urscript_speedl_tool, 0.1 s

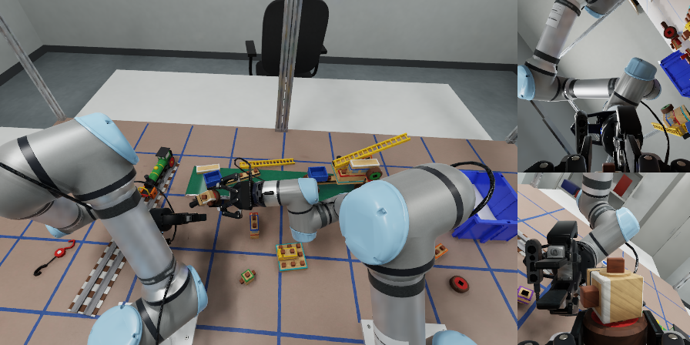R -138 678 509, -95 27 12, -6 -58 81, 51. L -171 700 447, 95 -28 -12, 30 76 57, 34. Camera 897, 1 74 67, 100 -1 0

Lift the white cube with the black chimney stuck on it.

speedl(in_tool([0.000, 0.000, 0.000, 0.00, 0.00, 0.00]), a=5) # right
rq_move(223) # right
speedl(in_tool([0.000, -0.001, -0.010, 0.00, 0.00, 0.00]), a=5) # left
rq_move(156) # left
